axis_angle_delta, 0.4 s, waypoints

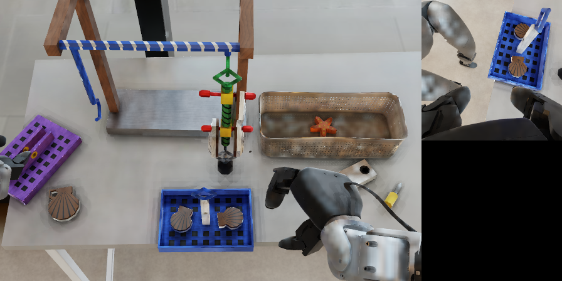R 272 -66 83, -13 55 -83, 95 31 5, 46, tips -23 70 126, -21 125 117, -53 60 57. L 382 359 69, 58 -33 -75, 47 88 -2, 45, tips 4 55 129, 5 110 133, 42 40 58. Camera -3 -1 702, 55 5 -83, 6 -100 -2

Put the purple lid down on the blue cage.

right position: 0.0 0.0 0.0; gripper: 5.3; thumb: 0.0 0.1 0.0; index: 0.0 -0.1 0.0; middle: 0.0 0.0 0.0
left position: -0.4 0.6 -0.2; rotation: 0.79 0.62 0.02 1.8; gripper: 4.2; thumb: 0.0 -0.1 0.0; index: 0.0 0.0 0.0
